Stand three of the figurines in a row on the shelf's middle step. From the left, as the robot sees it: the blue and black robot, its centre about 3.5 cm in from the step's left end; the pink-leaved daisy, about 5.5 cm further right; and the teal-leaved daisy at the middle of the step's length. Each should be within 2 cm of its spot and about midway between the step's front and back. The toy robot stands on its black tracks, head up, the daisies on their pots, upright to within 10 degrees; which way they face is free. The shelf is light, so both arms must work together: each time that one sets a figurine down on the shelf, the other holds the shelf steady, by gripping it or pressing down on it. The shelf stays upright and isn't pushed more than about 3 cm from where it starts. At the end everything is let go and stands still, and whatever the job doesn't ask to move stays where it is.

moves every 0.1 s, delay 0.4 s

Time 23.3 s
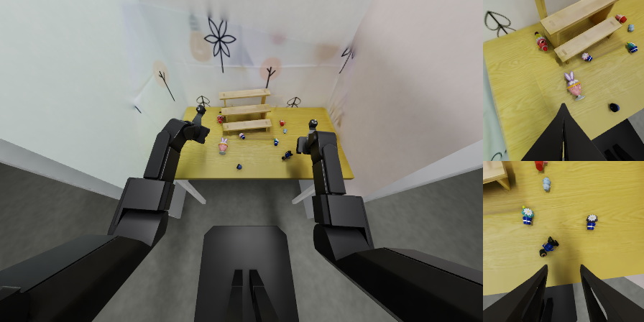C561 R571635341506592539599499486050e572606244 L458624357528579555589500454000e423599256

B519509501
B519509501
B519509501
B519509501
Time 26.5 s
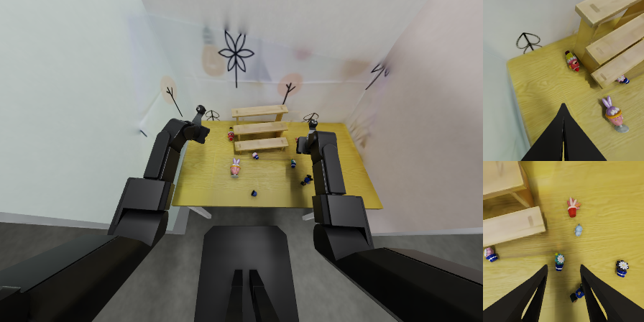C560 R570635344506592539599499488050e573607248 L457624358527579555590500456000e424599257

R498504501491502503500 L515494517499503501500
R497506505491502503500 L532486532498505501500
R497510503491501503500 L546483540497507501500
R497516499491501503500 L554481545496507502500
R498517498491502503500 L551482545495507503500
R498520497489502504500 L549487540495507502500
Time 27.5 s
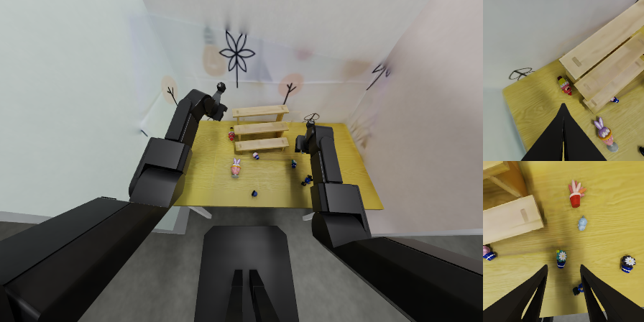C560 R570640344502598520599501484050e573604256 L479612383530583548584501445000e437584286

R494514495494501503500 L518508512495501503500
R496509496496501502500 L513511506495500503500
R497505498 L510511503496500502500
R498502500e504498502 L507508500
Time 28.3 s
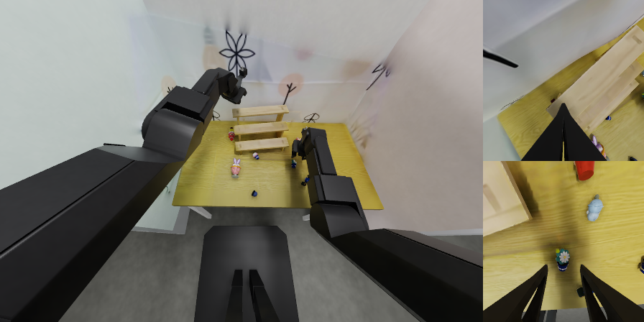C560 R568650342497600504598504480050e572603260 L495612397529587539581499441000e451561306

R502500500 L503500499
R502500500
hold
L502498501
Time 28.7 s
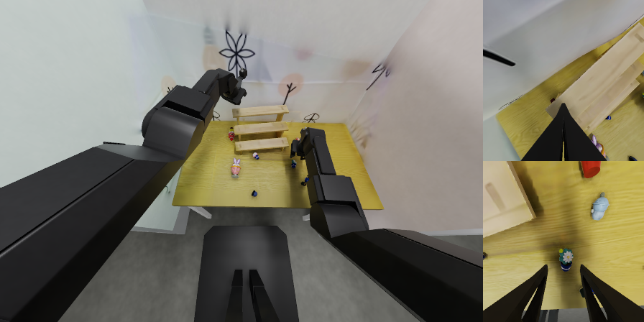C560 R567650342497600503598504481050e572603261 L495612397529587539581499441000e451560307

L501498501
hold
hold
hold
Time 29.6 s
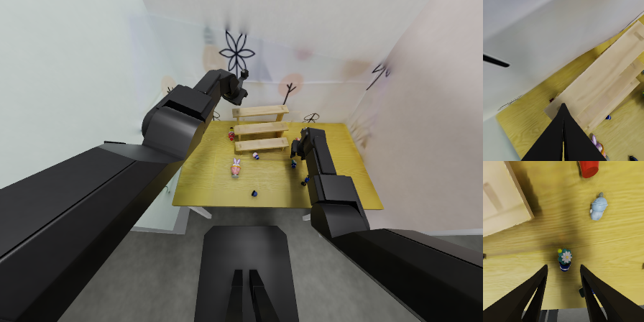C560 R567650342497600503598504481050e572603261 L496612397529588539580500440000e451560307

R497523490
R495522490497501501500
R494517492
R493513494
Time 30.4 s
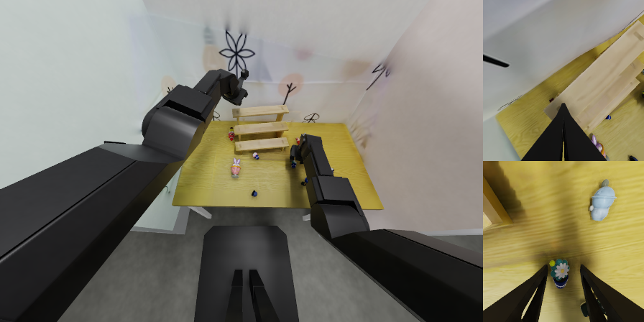C560 R569659341499600504597502477050e572603260 L496612396529588539580500440000e451560307

R495502497500501501474
R494502498500500501474
R495494497
R496486497
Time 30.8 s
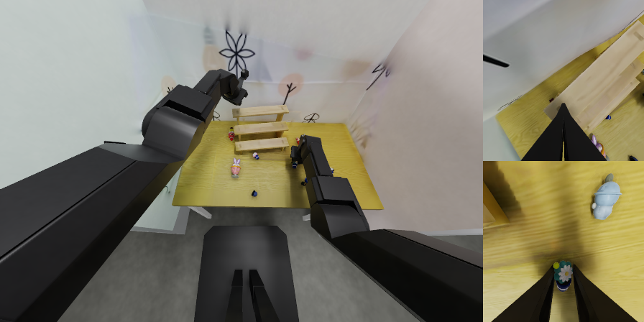C560 R569660341499600504597502477027e572603260 L496612396529588539580500440000e451560307

R499473499
R504462503
R505470506504500498490e509498500
R506485506504500498490e508498500
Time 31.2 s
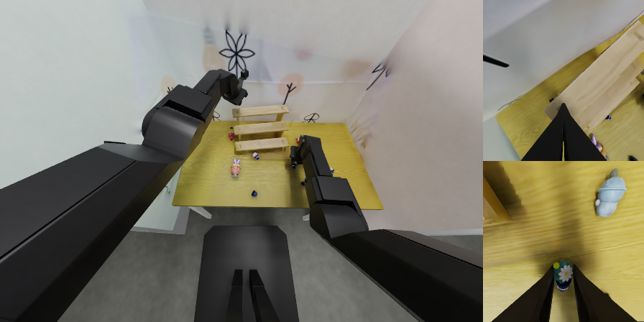C560 R567659339497600502597504477027e572603260 L496612396529588539580500440000e451560307

R505496501
R507498500
R507498500
R507498500
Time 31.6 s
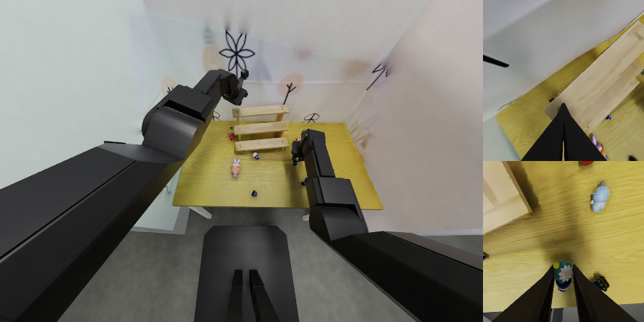C560 R566650340496600503597505476027e572603259 L496612396529588539580500440000e451560307

R505498500
R502498500
hold
hold
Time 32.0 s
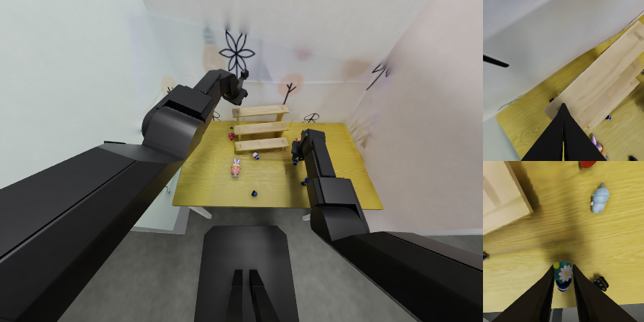C560 R567650340496600503597504476027e572603259 L496612396529588539580500440000e451560307

hold
hold
R499498501502500499490 L500503499
R497498501504500499490 L500507497
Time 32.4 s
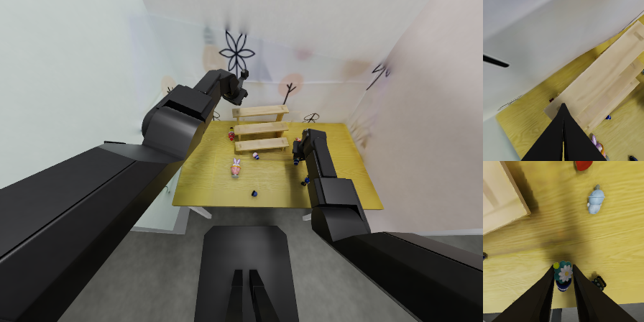C560 R567650340497600504597504476027e573604258 L496612396529588539580500440000e451560307

R492495502509498498490 L500513495
R486493502513497497490 L500517493
R475486506519495495490 L500521490
R463480512524493495490 L499520490
R453472518527491497490 L498515492
R453468521528490497490 L498511494
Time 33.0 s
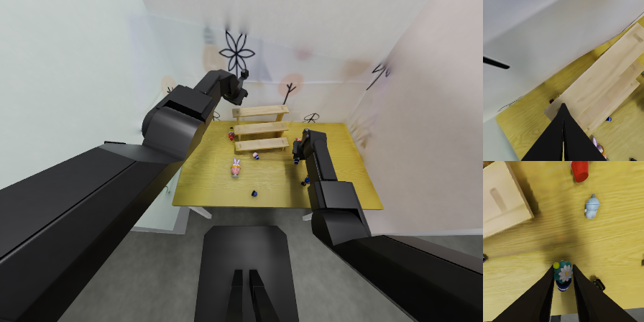C560 R568648341501599516598502478027e572605255 L496614397530587540580500440000e451560306

R454467525528491497490 L497511494
R452468527528491497490e489501500 L496513494
R451471529527491498490e491499506 L496513494
R454474530527491498490 L496513493
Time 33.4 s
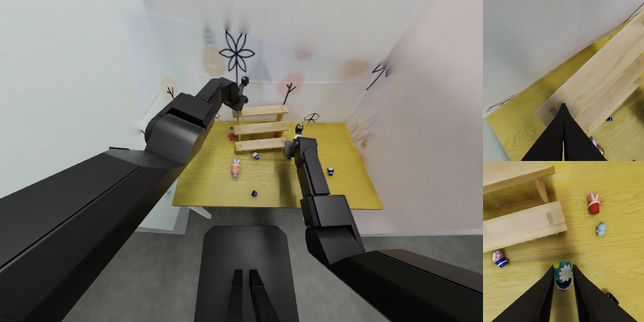C560 R554639348505585552599500489027e567608248 L497619394530587539580499440000e451564305

R461481531525493500490 L495515492
R462491531522492500490 L495516491e496504497
R470496533521493500490e497492526 L496516491498500502500e496503498
R476501531519494501490e499490529 L494517491498501503500
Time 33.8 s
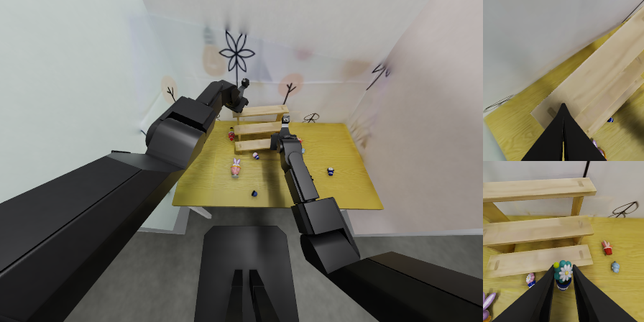C560 R538625360500554584600498502027e563608248 L497620393530587540580500440000e451565304

R483510526516494500490 L495517491497500502500
R492516523513496501490 L495517492497500502500
R495519517508498501490 L495516492497500502500
R497518514505499500490 L494517491497500502500
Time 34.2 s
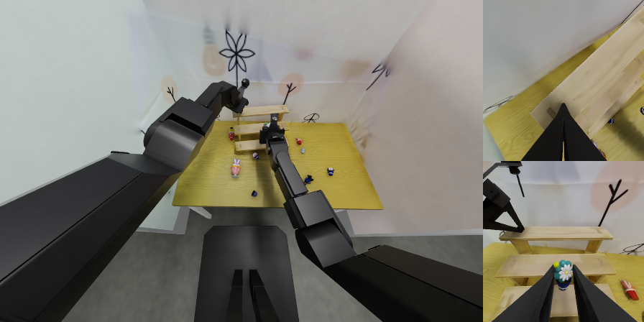C560 R525618372490519598599497511027e561607254 L498620393531586541580500440000e450565304

R498513511503499501490 L494517492497500502500
R497510509501499502490e501492517 L494517492497500502500
R497505506e501494512 L494517491497500502500
R495503504 L494517491497500502500
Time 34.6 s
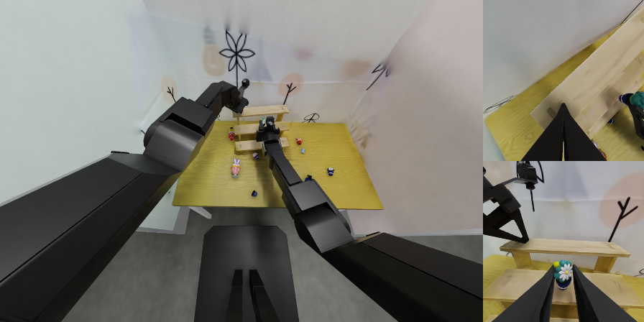C560 R524621378486500599599494514027e561604261 L498620393531586541580500440000e450565304

R502503504 L494517492497500502500
R502502504 L494516492497499502500
R502501504 L494516492497499502500
R501500503 L494516492497499501500
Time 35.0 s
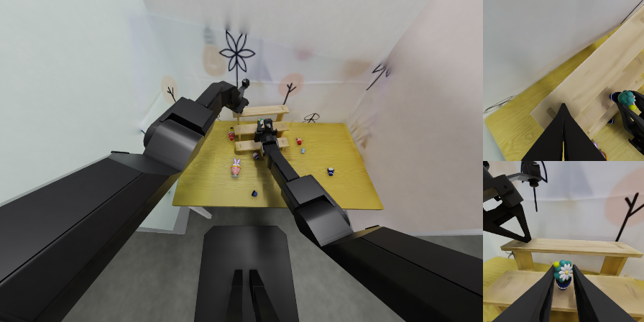C560 R521623379484498599599496516027e561602265 L498620393531586541580501440000e450565304

R501500502 L494516492497500501500
L494516491497500501500
L494517492497499502500
L494516492497499502500
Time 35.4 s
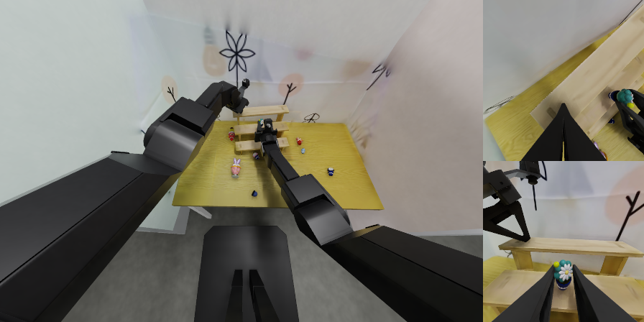C560 R522623380484498599599496516027e561602265 L498620393531586541580501439000e450565304

L494516491497499502500
R502502500 L494516492497499502500
R503505500500501500490 L495516492497500501500
R505507500 L495516492496500501500
R505508500 L494516492496499502500
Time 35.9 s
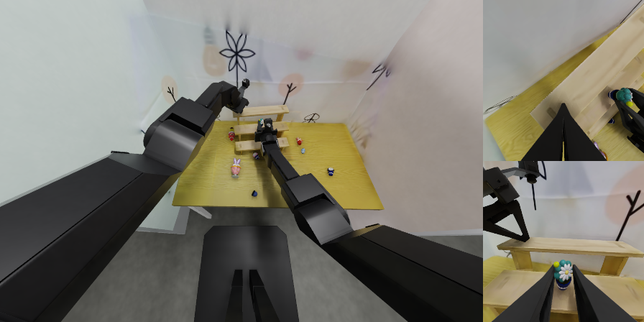C560 R522623380484499599599496516027e561602266 L498620393531586541580501439000e450565304

R504507500 L494516492496499502500
R504508500 L494516492497499502500
R503506500 L494516492497499502500
R503507499 L494516492497499502500
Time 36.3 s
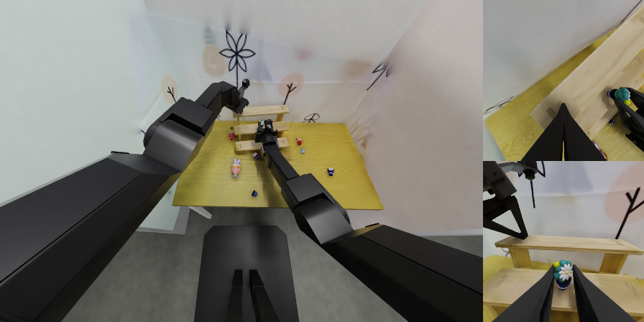C560 R523625380484498599599496515027e561602266 L498620393531586541579501439000e450565304

R500500500500500500490 L494516492497499502500
L494516491496499501500
L494516491496499501500
L494516492497499501500
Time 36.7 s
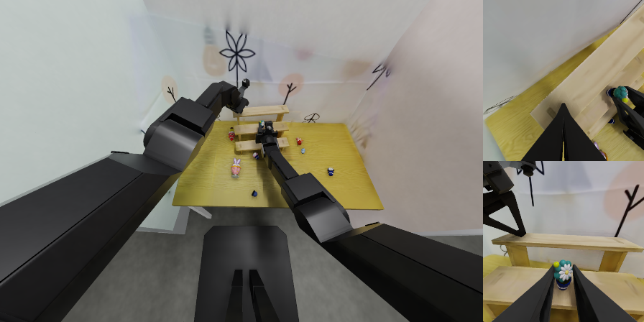C560 R523626380485497599599495515027e561601267 L498620393531586541579501439000e450565304

L494516492497499501500
R500500499500500500514 L494516492496499502500
R500500499500500500514 L494516491496499501500
R500500499500500500513 L494516492497499501500
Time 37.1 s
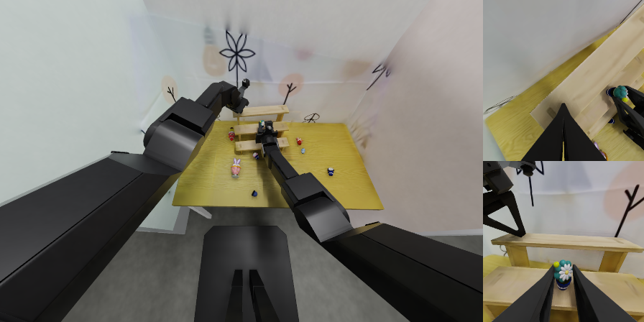C560 R523626380485497599599495515027e561601267 L498620393531586541579501439000e450565304

L494516492497499501500
L494516492496499502500
L494516491496499502500
L494516492497499501500
R501497494 L494516492497499501500
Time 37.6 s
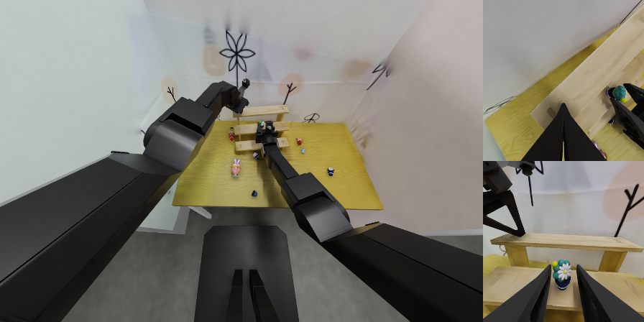C560 R523627380485498599599495515039e561602266 L498620393531586541579501439000e450565304

R502495489 L495516491497499501500
R503492476 L495516491497499501500
R506494468 L495516492497500501500
R504495472500500500500 L494516492496500501500
R502496481499500500500 L493517492496499502500
R497497487495499499500 L494516492496499502500
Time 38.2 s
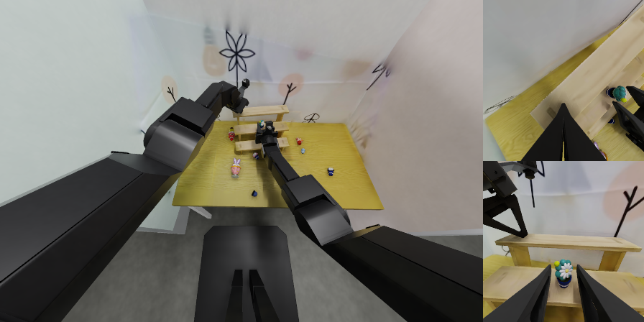C560 R523625377485499599599496515039e562603262 L498620393530586542580501440000e450565304

R497500487492499498500e509502490 L494516492496499502500
R495511476485500498510 L494516492496499502500
R492524465478500498510 L494516492496499501500
R487526460476501498507 L494516492496499501500
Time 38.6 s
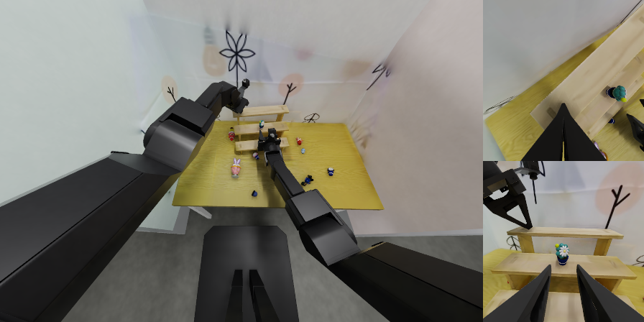C560 R525627369486505599599497515039e564607253 L498620393531586541579501439000e450565304

R485525461476501498500 L494516492496499502500
R483520470478500499500 L494516492496499502500
R481520475479500499500 L495516492496499501500
R481517484483500499500 L495516492496499501500
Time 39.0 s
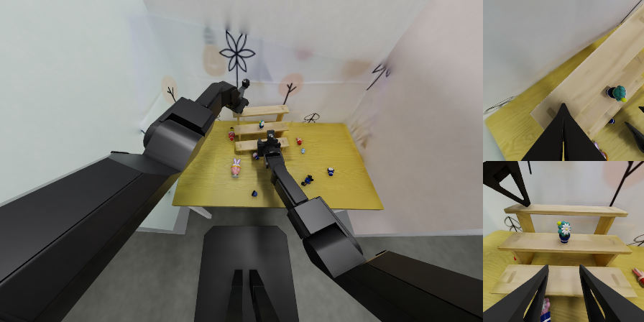C560 R525638357490537592599496513048e565608247 L498620393531586541579501439000e450565304

R483515490486500500500e495498512 L494516492496499502500
R488514495489499499500e499496515 L494516492496499502500
R491511501491498499500 L494516492497499501500
R496507502495499499500 L495516492497499501500
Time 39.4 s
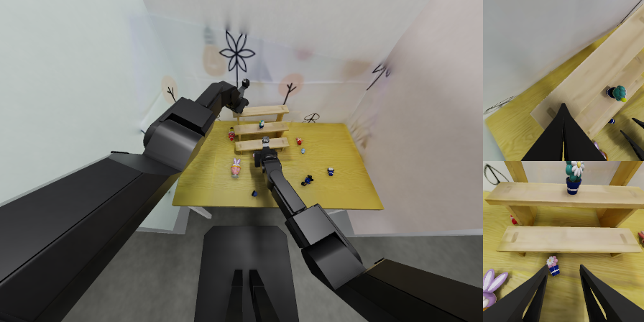C560 R523647347493562578599497512049e564609244 L498620393531586541579501439000e450565304

R497505500 L495516492496499502500
R497504498 L495516491496499502500
R497503498 L495516492497499501500
R497503498 L495516492497499501500
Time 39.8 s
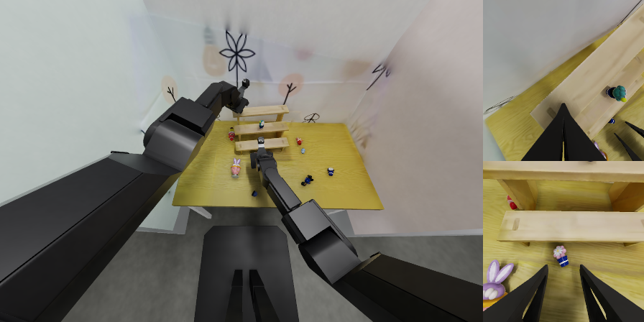C560 R519652345494573568599497512049e562608247 L498620393531586541579501439000e450565304

R497503499 L495516491497499501500
R498502499 L494516492497499501500
L495516491497500501500
L494516492496500501500
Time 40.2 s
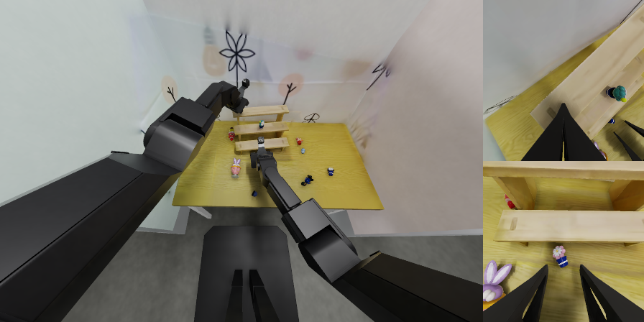C560 R519652345494573568599497512049e562608248 L498620393531586541579501439000e450565304

L494517492496499501500
L494516492496499502500
L495516492497499502500
L495516492497499501500
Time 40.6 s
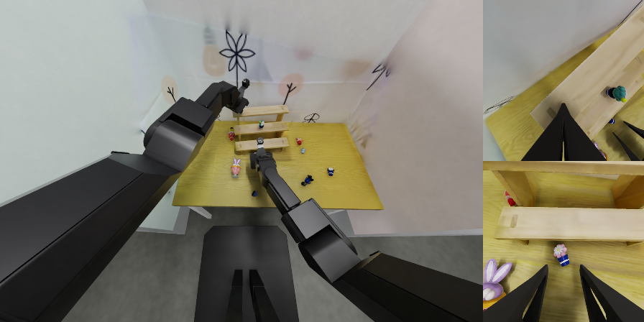C560 R519653345494574567599497512049e562608248 L498620393531586541579501439000e450565304

L495516492496499501500
L495516491496499502500
R499505504500502500500 L494516491496499502500
R498510508 L495516492497499501500
R496515511499503501500 L495516492497499501500
R497516512499503501500 L495516491497499501500
R500515510 L495516491497499501500
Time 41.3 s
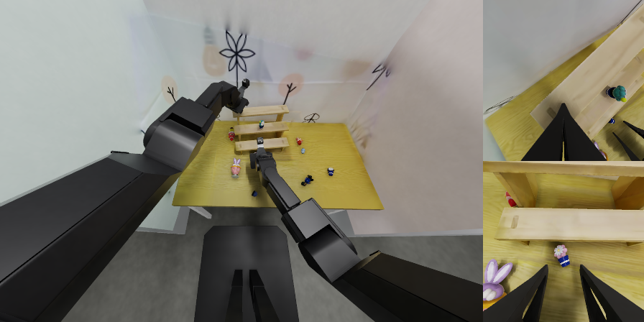C560 R519653346494573568599497512049e562608249 L498620393531586541579501439000e450565304

R502514508e500495516 L495516492497500501500
R502511506e502495513 L495516492497500501500
R501507505 L494516492496499501500
R504505501499500499460 L494516492496499502500
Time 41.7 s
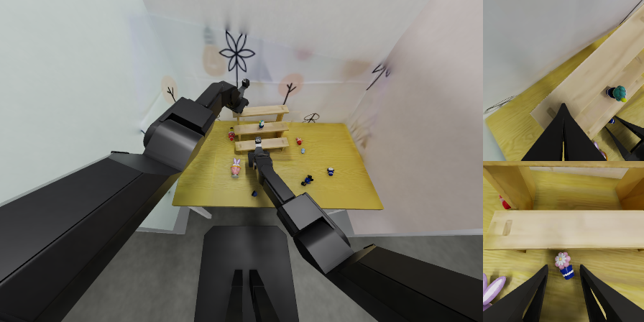C560 R517658350495573569599497510049e559607254 L498620393530586541580501440000e450565304

R503504498499500499460 L494516492496499502500
R503502499500500499465 L494516492496499502500
R503502499500500499474 L494516492496499501500
R503502499499500499474 L494516492496499501500
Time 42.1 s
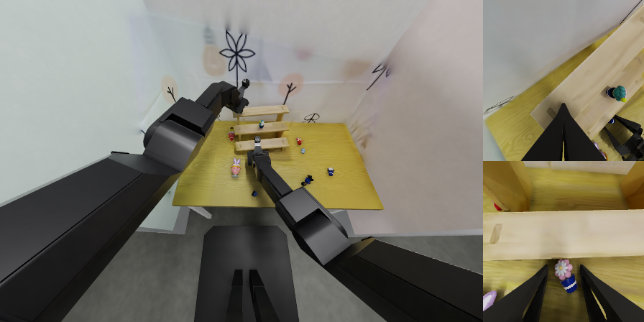C560 R517660353495573568600498509036e558606257 L498620393531586542579501439000e450566304

R502502499499500499474 L494516492496499502500
R502494495 L494516492496499502500
R502488489 L494516492496499501500
R502477482 L494516492496499501500
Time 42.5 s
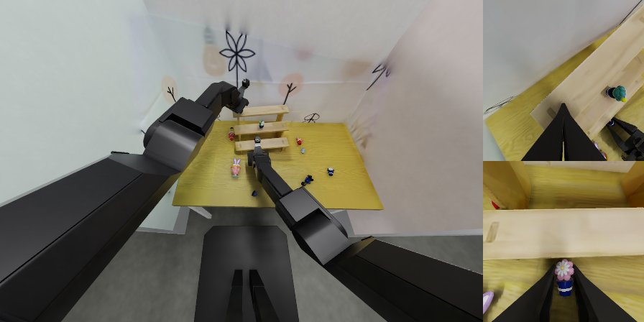C560 R517660352496574568600498509027e559606257 L498620393531586542579501439000e450566304

R499472475 L494516492496499502500
R497477484503500502490 L494516492496499502500
R496484497504500502490e506500496 L495516492496499502500
R498492501e504499502 L495516492496499501500
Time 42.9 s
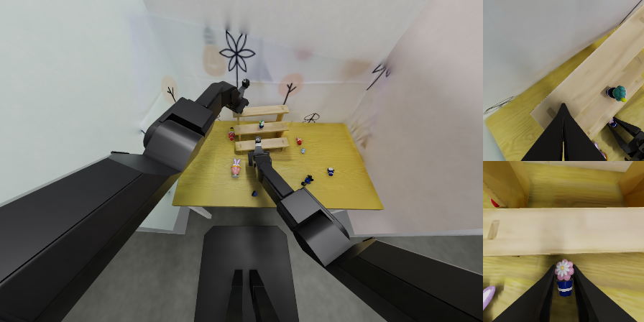C560 R518658349497575566600496508027e560606255 L498620393531586542579501439000e450566304

R498493502 L495516492496499501500
R499492504 L495516492496499501500
R498491504 L495516492496499501500
R499493503 L494516492496499502500
